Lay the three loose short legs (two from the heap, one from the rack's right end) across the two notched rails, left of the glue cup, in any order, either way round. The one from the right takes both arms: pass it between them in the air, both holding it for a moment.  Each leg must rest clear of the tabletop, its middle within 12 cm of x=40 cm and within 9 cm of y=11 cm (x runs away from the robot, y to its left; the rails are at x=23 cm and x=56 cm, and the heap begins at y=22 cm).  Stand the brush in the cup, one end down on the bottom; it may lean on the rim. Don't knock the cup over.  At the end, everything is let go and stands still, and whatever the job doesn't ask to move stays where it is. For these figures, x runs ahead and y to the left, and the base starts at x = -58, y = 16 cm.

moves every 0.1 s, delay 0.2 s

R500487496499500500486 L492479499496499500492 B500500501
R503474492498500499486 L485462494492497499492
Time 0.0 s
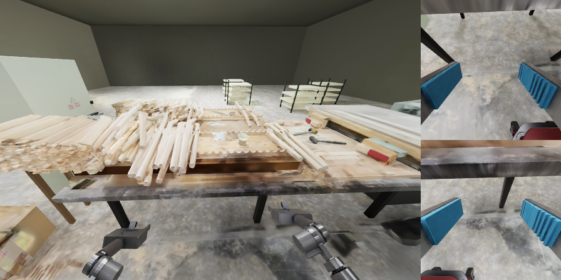C528 R593671368500567574600501499073e601631249 L409686354500568574600501499074e402634235 E500528

R505471491497500499495e522494508 L483457493491497499500
R505471492497500499500e527492511 L484456495491497499500
R506471491497500498500 L483456494491497499500
R504470491497500499500 L483456495491497499500
R504471492e521489515 L482455495491497500500
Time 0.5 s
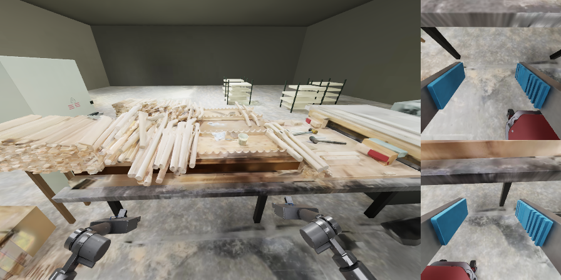C528 R593656364499570571600502499061e607628253 L400662352498578563600499505067e396630248 E500528

R504470492498500499500e525486517 L483454496491497500500
R505471491497500498500 L483454496491497499500
R505469492497500499500 L483453496492497499500
R504470492 L483453496492497499500e500467547
R505470491498500499500e513484521 L483453496491497499500e501462546
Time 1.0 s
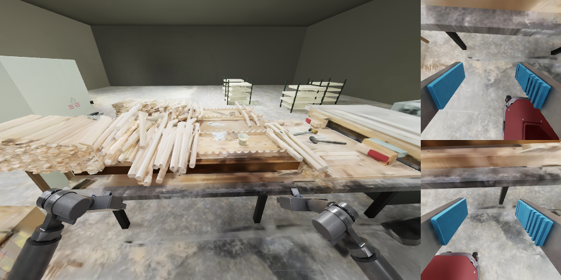C528 R593639359499574567600502499061e614623262 L391636350495587550599500511067e390618273 E500528

R504471491497500498500e514480524 L488451498494497499500
R505470492497501498500 L494450500
R505470491497501499500 L494451499499499500500
R504469492498500499500 L494451499498498500500
R504470492497500499500 L494450500
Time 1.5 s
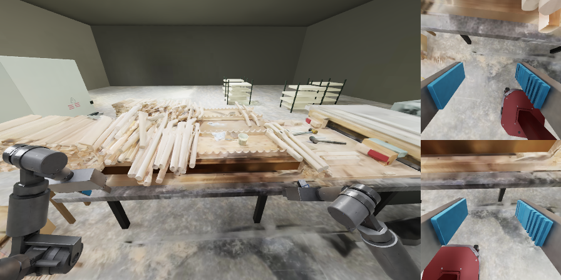C528 R594623354500577564600501499061e616614274 L384609349493591542599500515067e389597293 E500528

R504469492 L494450500499499499500
R504468492498501499500e500475523 L494450500
R504469492497501499500e499473524 L494450500498499500500e490450510
R505468492498500499500 L495450500e488448505
R504469492498500500500 L495450500499499499500
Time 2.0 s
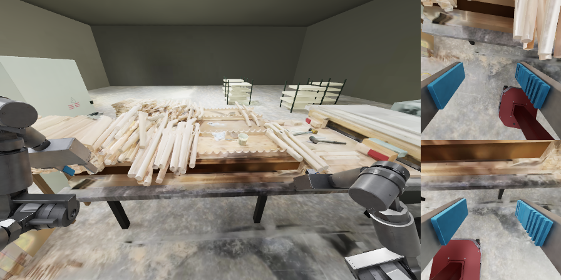C528 R595606349500580560600500500061e615603286 L380581349493592540598500519067e386573302 E500528

R504469492497501500500 L494455499503499500500
R503483495 L497472499499500500500
R503481495 L497474499500500500500e480472491
R504485496 L498478500499500500500e487473494
R503494499e510488491 L501491500494501499500
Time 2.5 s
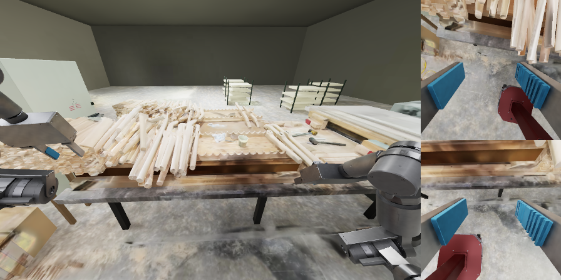C528 R591598349498582557600501501061e611595295 L374566349491591540597499523067e378557303 E500528

R503485496498500499500e509479497 L498480499500500500500
R504486496 L498478499498500500500
R504481495498501499500 L498475499501500500500
R504485495 L498478500499500500500
R502494499 L501490501494500499500
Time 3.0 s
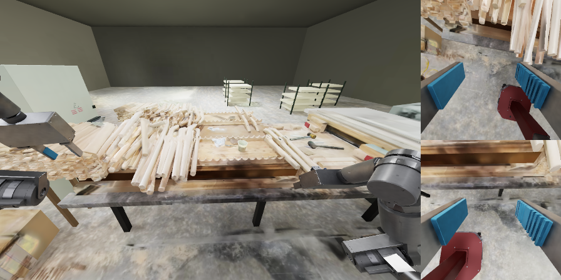C528 R593605344500584555600501500061e613600290 L374567350492591540598499522067e375557301 E500528

R504485496 L498479499500500500500
R504485496 L498478500498500500500
R503481495498500500500 L497475499501500500500
R503485495 L499478499499500499500
R503494499e511486488 L501489501494500499500
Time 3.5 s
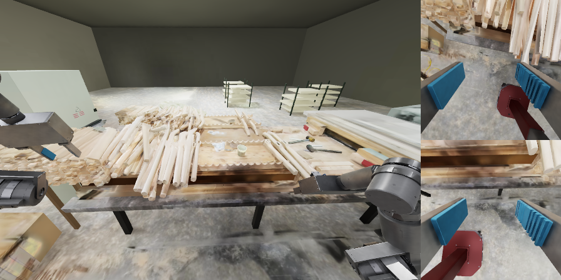C528 R592608346499584554600501500061e613602290 L371567353491591539597500523067e373556305 E500528

R504485496499501499500e509479494 L498479500500500500500
R504485496 L498478500498500500500
R504481495498501499500 L497475499500500500500
R504485496 L498478499499500500500
R503494499 L500490500494500499500
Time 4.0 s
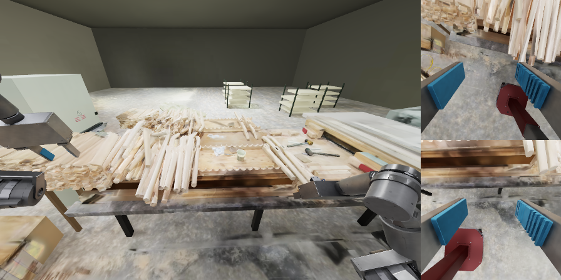C529 R592617336499586552600501501061e615608280 L369571343490592538597500526067e373560294 E500528

R504486495 L499480499500500500500
R504486496 L499478500498500500500
R503481496498500499500 L498474500501500500500
R503485496 L498478500499500500500
R503494499 L500490500494501499500
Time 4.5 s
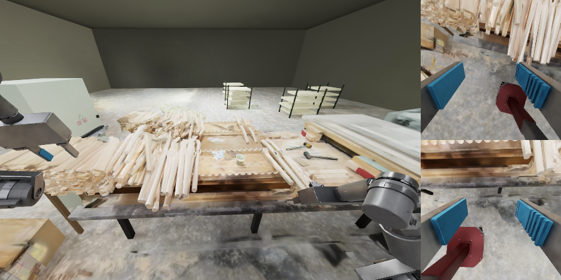C530 R596621336499586550600501501061e620611278 L372570345490592537596500527067e376560295 E500528

R503499499 L501497500496501499500
R504499499
R503500500 L501502499
R503500500 L501502500
L501503500
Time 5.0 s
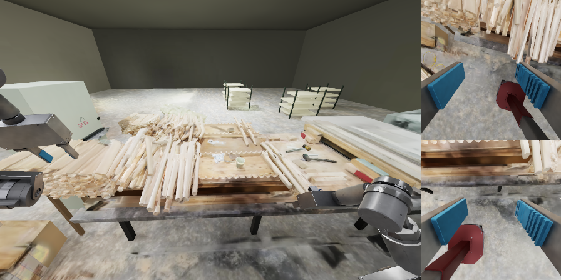C529 R590624342499587550600501500061e614612282 L365572352491594534596500527067e369559303 E500528

L501503499
L502502499
L502502500
L501502500
L501502500
L501502499
L501502499
L502503500
L502503500
L501502500
L501502500
L501502499
L501502499
L501502500
L502503500
L502502499
L501502499
L501503500
L501503500
L501502500
L502502499 B505499500
L502502499 B510498500
L501502500 B515497501
L501502500 B517496501
L501502499 B518495501
L501503499 B517495500
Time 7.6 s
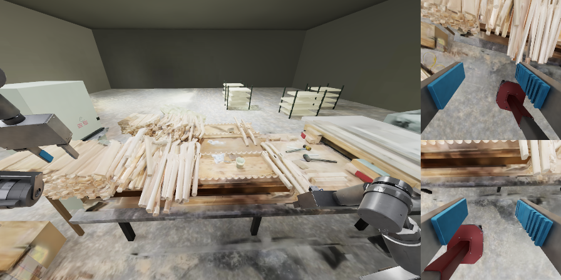C529 R590624343500587550600501500061e615612282 L365572353491594534596500527067e370559304 E500528

L502503500 B517495501
L502502500 B517495501
L501502500 B517496501
L501502500 B518496501
L501502499 B518496501
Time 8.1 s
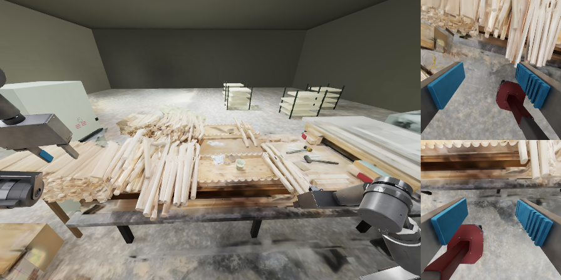C529 R593623346498587550600501503061e620610286 L368571348489594534595500530067e374557299 E500528

L501502499 B518495500
L501503500 B518495500
L502503500 B517495501
L502502499 B517495501
L501502499 B517496501
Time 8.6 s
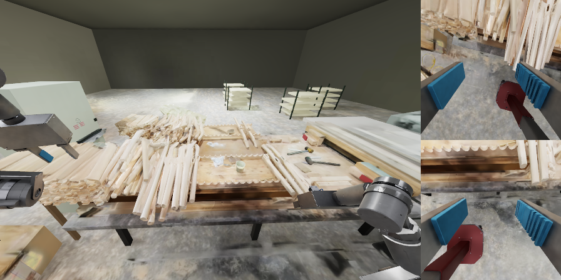C528 R589622338499587550600501500061e614610277 L364570347491594534596500527067e368557297 E500528

L501502500 B517496501
L501502500 B518496500
L502502500 B518495501
L502502499 B518495501
L501503499 B517495501
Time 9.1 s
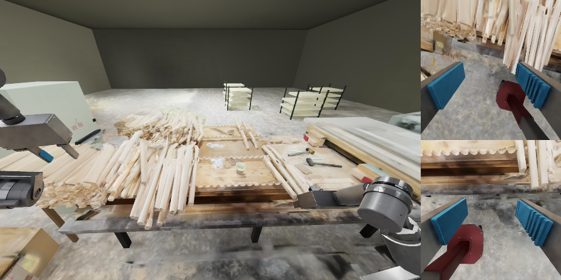C528 R594623343499587550600501501061e619610282 L368571351490594534596500528067e373557301 E500528

L501503500 B517495501
L501502500 B517495500
L501502499 B517496500
L501502499 B518496501
L502502500 B518496501
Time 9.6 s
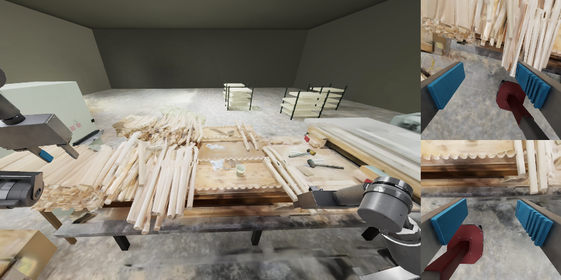C528 R595624339499587550600501500061e619612279 L369572349491594534596500527067e374559300 E500528

L502502500 B518495501
L501503500 B517495501
L501503500 B517495501
L501502499 B517495501
L501502499 B517496500
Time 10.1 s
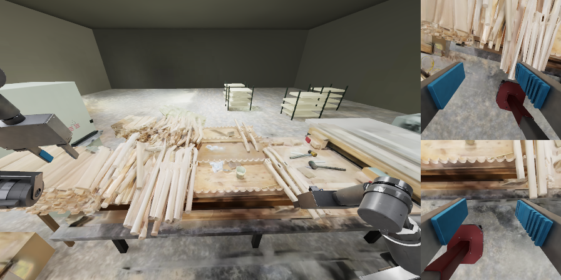C529 R593624339499587550600501501061e618612279 L368572348490594534596500528067e373559299 E500528

L501502500 B517496500
L501502500 B517496501
L502502499 B518495501
L502503499 B518495501
L501503500 B518495501
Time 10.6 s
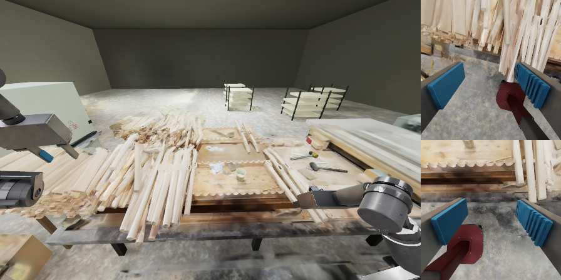C528 R594625339499587550600501500061e619613279 L369573349491594534596500527067e374560299 E500528

L501502500 B517495501
L501502500 B517495500
L501502500 B517496500
L501502499 B517496501
L502502499 B518496501
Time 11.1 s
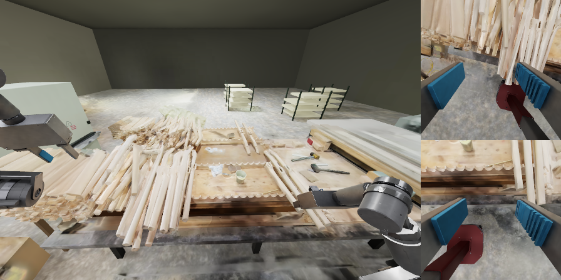C528 R597623336499587550600501500061e622611276 L372571346491594534596500527067e376558297 E500528

L502503500 B518495501
L501503500 B518495501
L501502499 B517495501
L501502499 B517495501
L501502500 B517496500
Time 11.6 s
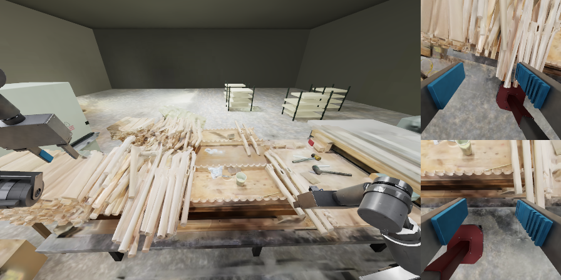C528 R596625341499587550600501501061e621612281 L371573350490594534596500528067e376559300 E500528

L501503500 B517496500
L502502499 B518496501
L502502499 B518495501
L501502500 B518495501
L501502500 B517495501
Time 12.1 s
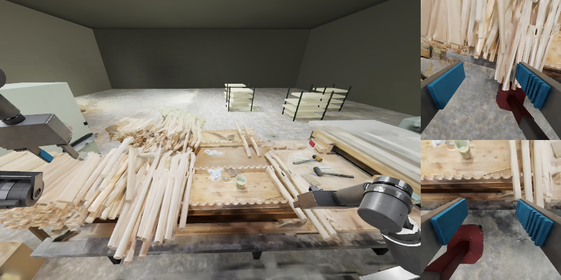C529 R594623339499587550600501501061e619611279 L369571348490594534596500528067e374558298 E500528

L501503500 B517495500
L501503500 B517496501
L502502499 B517496501
L502502499 B518496501
L501502500 B518495501
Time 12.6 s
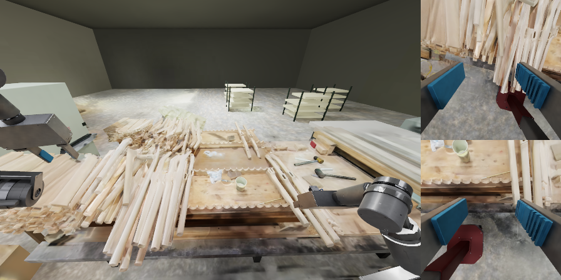C529 R595625340499587550600501500061e620613280 L369573349491594534596500527067e374560300 E500528

L501502500 B518495500
L501502500 B517495500
L501503499 B517495501
L501503499 B517496501
L502502500 B517496501
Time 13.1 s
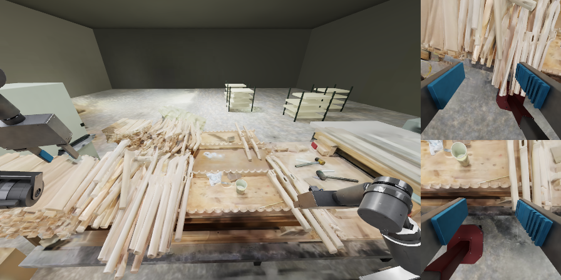C529 R594624339499587550600501500061e619611279 L368572348490594534596500528067e373558299 E500528

L502502500 B518496501
L501502499 B517495501
L501502499 B518495500
L501502500 B517495500
L501503500 B518495501
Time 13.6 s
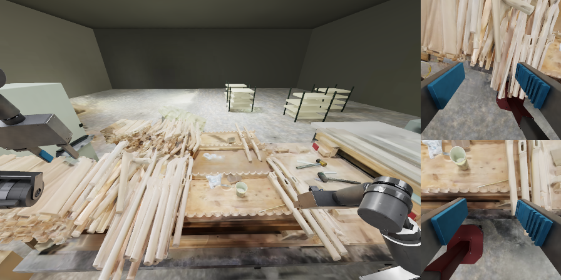C528 R594624340499587550600501500061e619612280 L369572349490594534596500528067e374559299 E500528

L501503500 B517496501
L502502499 B517496501
L502502499 B517496501
L501502500 B517495500
L501502500 B518495500
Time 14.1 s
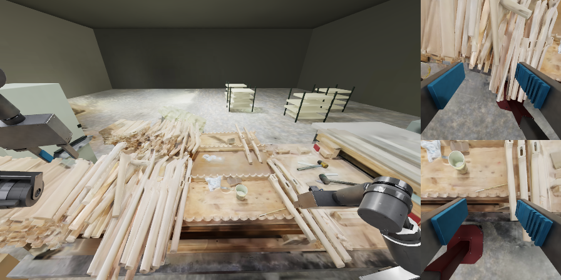C528 R596628339499587550600501500061e621615279 L371576348490594534596500527067e376562299 E500528

L501502500 B518495501
L501503499 B518495501
L501503499 B518495501
L502502500 B517496501
L502502500 B517496501
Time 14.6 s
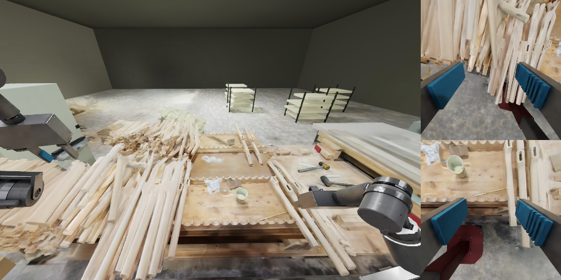C528 R596622340500587550600501500061e620610280 L370570351491594534596500527067e375557301 E500528

L501502500 B517496501
L501502499 B517495500
L501503499 B517495500
L501503500 B518495501
L501502500 B518495501
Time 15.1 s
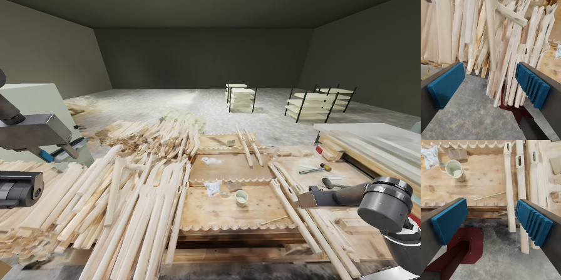C529 R597626339499587550600501500061e621613279 L371574349491594534596500527067e376560300 E500528

L502502500 B518496501
L502502499 B517496501
L501502499 B517496501
L501502500 B517495501
L501503500 B517495500
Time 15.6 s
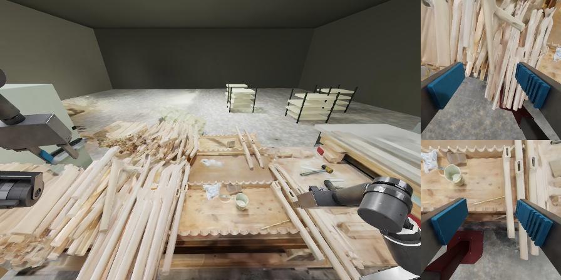C528 R594625340499587550600501500060e619612279 L369573350491594534596500527067e374559300 E500528

L501503499 B518495500
L501502499 B518495501
L501502500 B518496501
L502502500 B517496501
L502503499 B517496501
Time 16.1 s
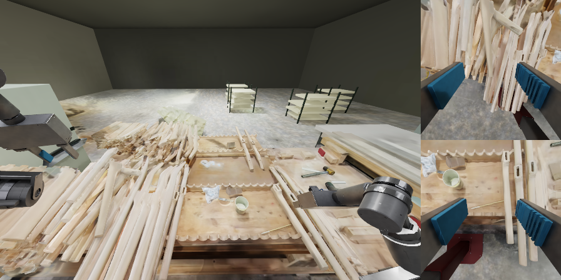C528 R593625340500587550600501499060e617613279 L368573352491594534596500526067e372560302 E500528

L501503499 B517495501
L501502500 B517495500
L501502500 B517495500
L501502500 B517495501
L501502499 B518496501
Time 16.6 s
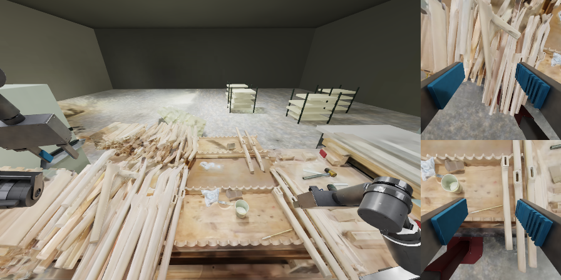C528 R594626338499587550600501500060e619613278 L369574348491593534596500527067e373560298 E500528

L502502499 B518496501
L502503500 B518496501
L501503500 B517495501
L501502499 B517495500
L501502500 B517495500
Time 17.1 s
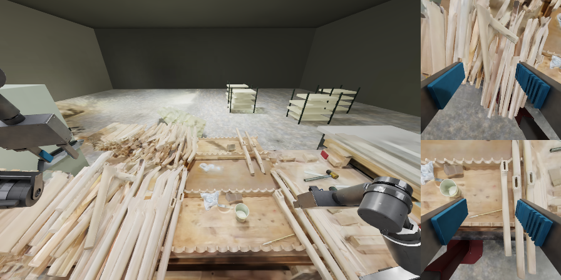C529 R595626339499587550600501500060e620614279 L369574349491593534596500527067e374561300 E500528

L501503500 B517495501
L502502499 B518496501
L502502499 B518496501
L501502500 B518496501
L501503500 B517495501
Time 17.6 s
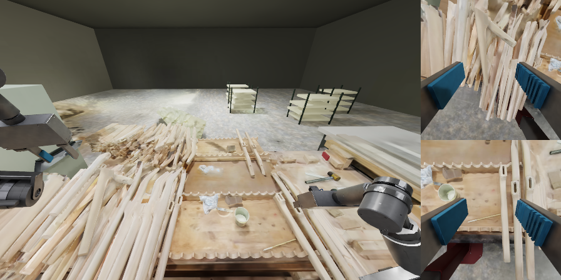C528 R593624340500587550600501500060e618612280 L368572351491594534596500527067e373559301 E500528

L501503500 B517495501
L501502499 B517495501
L501502499 B517495500
L502502500 B518496500
L502502500 B518496501
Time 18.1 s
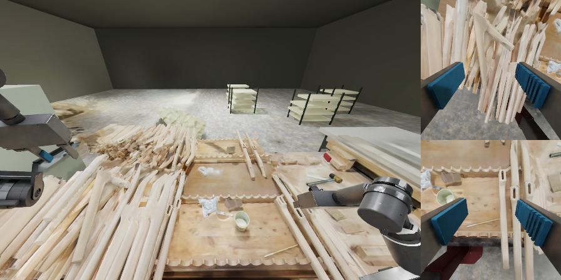C528 R596625342499587550600501501060e621613282 L370573350490594534596500528067e375560301 E500528

L501502499 B518496501
L501503499 B517495501
L501503500 B517495501
L501502500 B517495500
L501502500 B517495500
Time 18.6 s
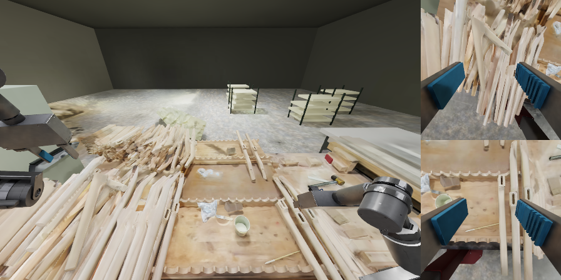C528 R594623342499587550600501502060e619611282 L368571349490594534596500529067e374558299 E500528

L502502499 B517496501
L502502499 B517496501
L501503500 B518496501
L501503500 B518495501
L501502499 B518495501
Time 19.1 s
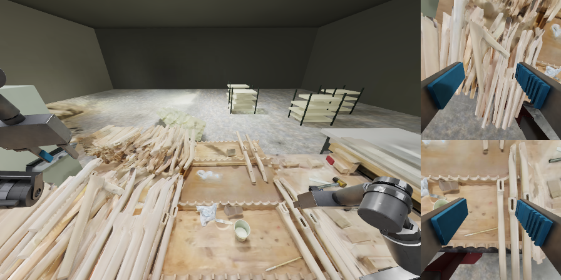C529 R592624341498587550600501502060e618612281 L367572345490594534596500529067e373559296 E500528

L501502499 B517495500
L501502500 B517495500
L502502500 B517495501
L502502500 B517496501
L501503500 B513497500
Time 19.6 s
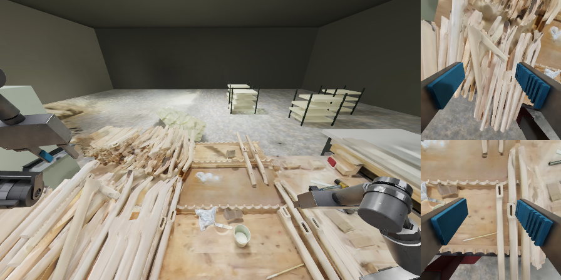C528 R594626340499587550600501500060e619614279 L369574349490594534596500528067e373561299 E500528

L501503499 B508498500
L501502499
L501502500
L501502500
L502502499 E528631
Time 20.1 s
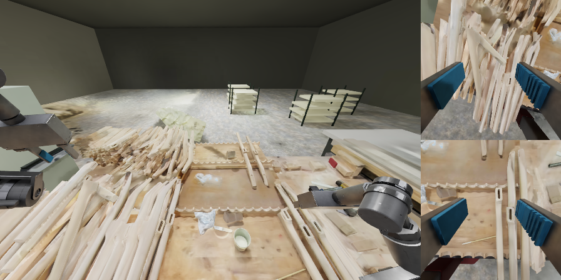C528 R596622343498587550600501502060e622610283 L370570349490594534596500529067e376557300 E501533

L502502499 E528631
L501503500 E511585
L501503500 E501523
L501502499
L501502499
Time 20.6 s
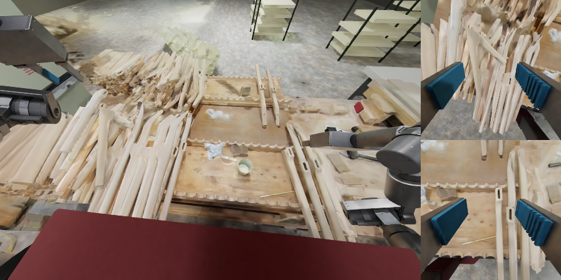C553 R604613329505587550599501490060e623601266 L381561361494594535599500517067e381548312 E506554

L501505501e501504501
L502514507500500500500e501512501
L502525514502500500500e501523500
L500536518503499500500e502533498
L499545520503499501500e502542495
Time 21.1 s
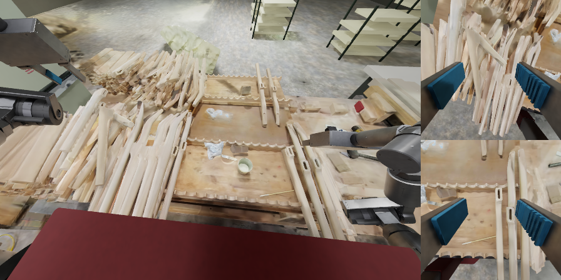C554 R604613328505587550599501490060e623601266 L381566365494593537598500518067e381554311 E506554

L498554520504499501500e502549491
L495558518505498502500e501554485
L491563514505498503500e501557479
L488562509507498504500e500557472
L484562501506497505500e499557464
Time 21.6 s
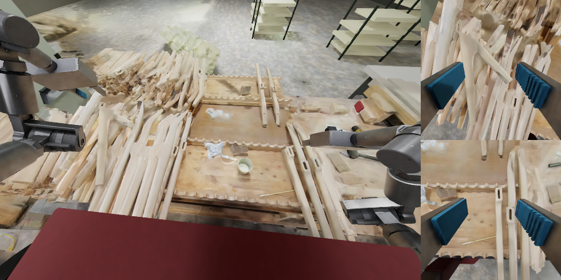C554 R604613328505587550599501490060e623601266 L378592376489588547598501521067e381578304 E506554

L481559494506498506500e499552459
L479553488506499507500e499548454
L479546482505499508500e499541453
L479539479504499508500e498533452
L480532477504500508500e498527454
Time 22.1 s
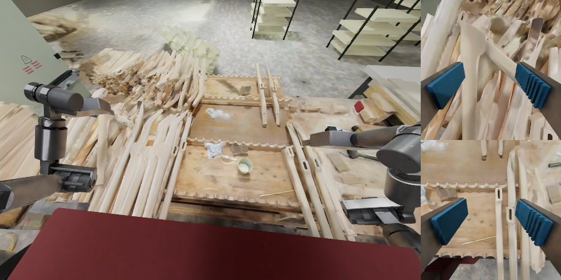C554 R604613328505587550599501490060e623601266 L368618374477577559596509526067e380603285 E506554

L483524478503500508500e499521458
L486519480502500507500e499514465
L490514484501500505500e499509473
L494510489e500505484
L498506494e500502493
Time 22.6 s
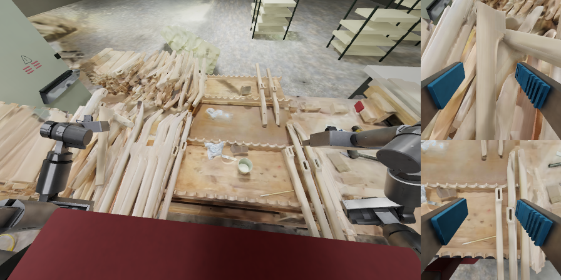C554 R604613329505587550599501490060e623601266 L360628365467569565594519527067e379614266 E506554

L500504497
L500504498
L499503498
L500504498
L500504498
L499504497
L500504497
L500503498
L500504498
L500504498
L500504498
L500504498
L500504498
L500502498
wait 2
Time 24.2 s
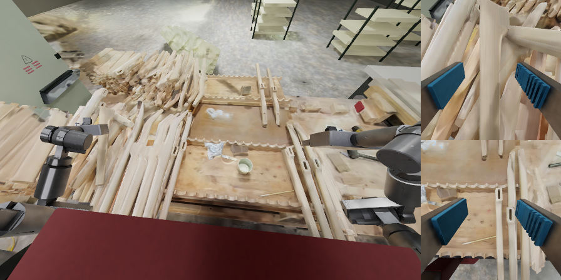C554 R604613328505587550599501490060e623601266 L359628364467569565594520527067e379615263 E506554

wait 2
L498506501
L496511503
L496512503
L496513502
L498508501
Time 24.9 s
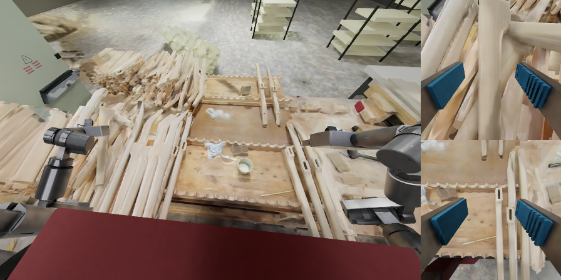C554 R604613328505587550599501490060e623601266 L358632365467569565594520527067e379615262 E506554

L498507501
L497510502
L496513502
L496513503
L498507502e506503498
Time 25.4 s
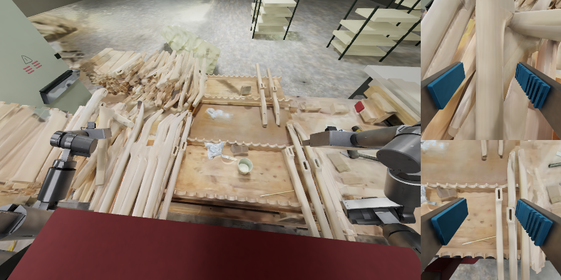C554 R604613328505587550599501490060e623601266 L356638366467569565594520527067e380616260 E506554

L498505501e506503498
L497508501500501500500
L498505501500501500460
L500501500500500500460
L500500500500500500460
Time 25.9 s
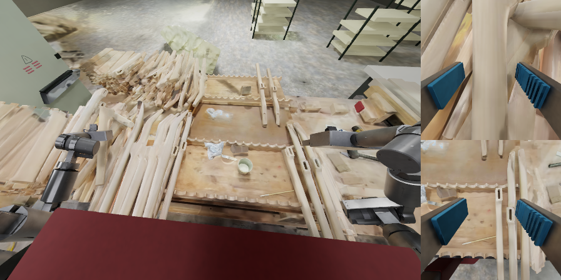C554 R604613328505587550599501490060e623601266 L355643366468569565594520526046e381617259 E506554

L500500500500500500460
L500499500500500500460
L501482500
L502465500
L506460503
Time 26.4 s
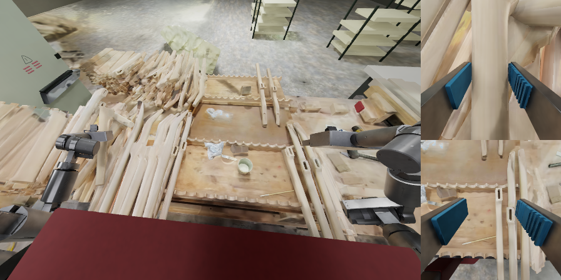C554 R604613328505587550599501490060e623601266 L356641365468570563595520526046e381616261 E506554

L511462504500500499490
L521464507500500497490
L528466509500500496490
L536468511499501496490e520489538
L541469512499501496490e525487540
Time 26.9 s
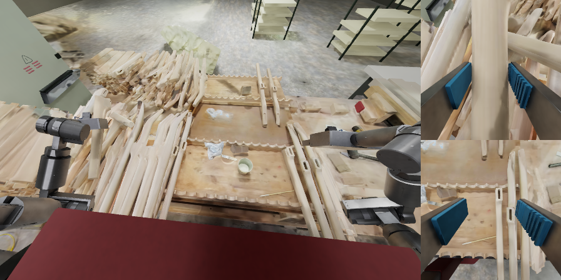C554 R604613328505587550599501490060e623601266 L364621368470571563595517526046e382610275 E506554

L544469512500500495490
L544469512500500495490
L543469513499500495490
L544469513499501494490
L544468513500501494490
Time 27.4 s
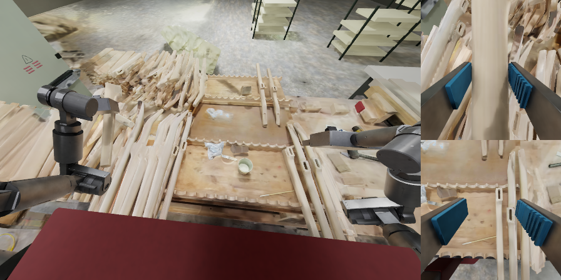C554 R604613328505587550599501490060e623601266 L387605374477575562596509526046e394601294 E506554

L544469513500501495490
L544469512499501495490
L544469512499500495490
L544469513499500495490
L544469513499501495490
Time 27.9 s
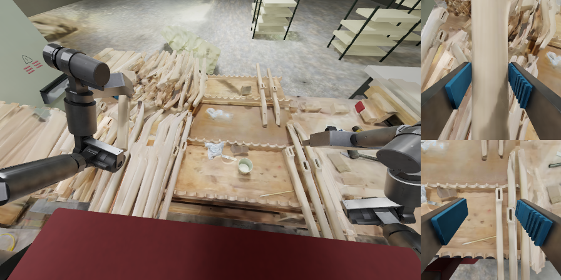C554 R604613328505587550599501490060e623601266 L410589381485578560597500525046e409585308 E506554

L545468512500501495490
L545469512500501494490
L525482507500500497490
L506495501
hold
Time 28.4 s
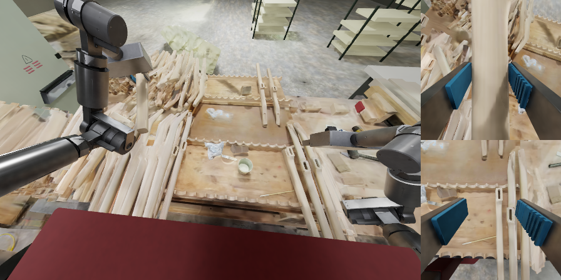C554 R605613328505587550599501489060e623601266 L432574386493580560597491523046e422570314 E506554

hold
hold
L502504502e500502499
L510516504500502501490e501511497
L519532507501505502490e502524492
L529548507501507502490e502535487
